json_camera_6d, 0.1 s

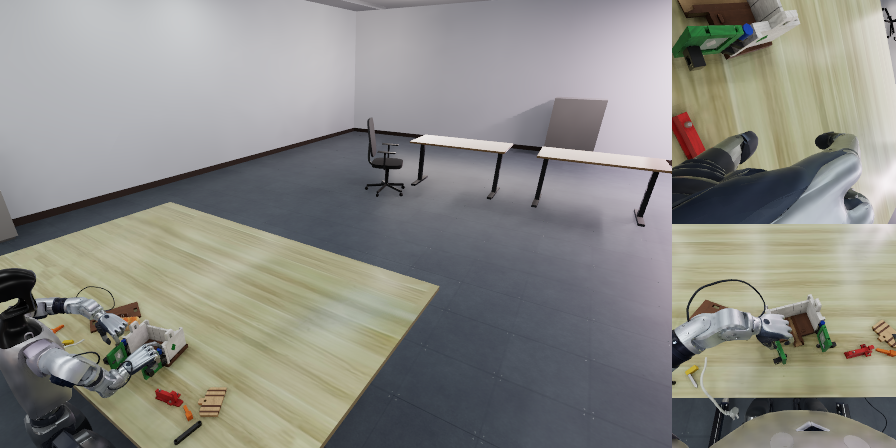R -606 441 1217, 15 27 95, 54 -83 14, 41, tips -2 69 136, 0 124 134, -12 81 87, -26 81 86, -39 85 77. L -855 459 1391, -7 98 20, 98 11 -19, 23, tips 3 78 133, 2 116 134, 12 82 88, 27 82 88, 40 85 79. Camera 1109, 0 -91 -41
{"right": {"position": [-0.606, 0.441, 1.217], "rotation": [-0.825, -0.496, 0.271, 0.544, -0.827, 0.143], "gripper": 0.041, "thumb": [-0.002, 0.069, 0.136], "index": [0.000, 0.124, 0.134], "middle": [-0.012, 0.081, 0.087], "ring": [-0.026, 0.081, 0.086], "little": [-0.039, 0.085, 0.077]}, "left": {"position": [-0.855, 0.459, 1.391], "rotation": [0.207, -0.182, 0.961, 0.976, 0.105, -0.191], "gripper": 0.023, "thumb": [0.003, 0.078, 0.133], "index": [0.002, 0.116, 0.134], "middle": [0.012, 0.082, 0.088], "ring": [0.027, 0.082, 0.088], "little": [0.040, 0.085, 0.079]}}

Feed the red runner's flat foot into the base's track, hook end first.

{"right": {"position": [-0.606, 0.440, 1.217], "rotation": [-0.825, -0.496, 0.271, 0.544, -0.827, 0.143], "gripper": 0.045, "thumb": [-0.002, 0.069, 0.136], "index": [0.000, 0.124, 0.134], "middle": [-0.011, 0.081, 0.086], "ring": [-0.026, 0.081, 0.086], "little": [-0.039, 0.085, 0.077]}, "left": {"position": [-0.854, 0.458, 1.388], "rotation": [0.202, -0.174, 0.964, 0.977, 0.098, -0.187], "gripper": 0.027, "thumb": [0.003, 0.079, 0.133], "index": [0.002, 0.116, 0.134], "middle": [0.012, 0.082, 0.088], "ring": [0.027, 0.082, 0.088], "little": [0.040, 0.086, 0.079]}}
